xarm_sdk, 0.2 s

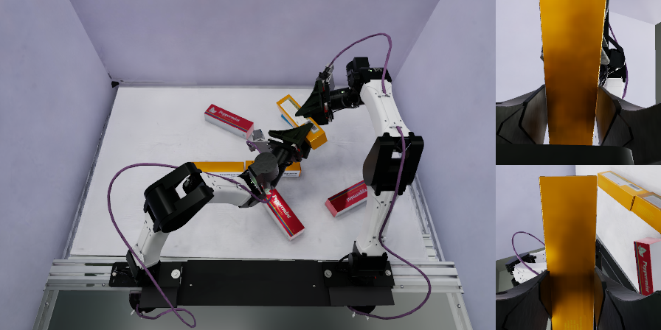R 402 -145 258, 6 93 -36, -1 -36 -93, 37. L 345 -161 264, 85 -50 17, 2 35 94, 42. Camera -160 6 960, 49 1 -87, 0 -100 -1
right.set_servo_cartesian([402.0, -145.5, 257.7, -110.8, -0.7, -3.3])
right.set_gripper_position(348)
left.set_servo_cartesian([345.0, -161.5, 264.0, 79.9, 17.7, 56.2])
left.set_gripper_position(390)

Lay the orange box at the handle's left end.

right.set_gripper_position(713)
left.set_servo_cartesian([345.0, -161.4, 264.5, 79.9, 17.7, 56.2])
left.set_gripper_position(328)
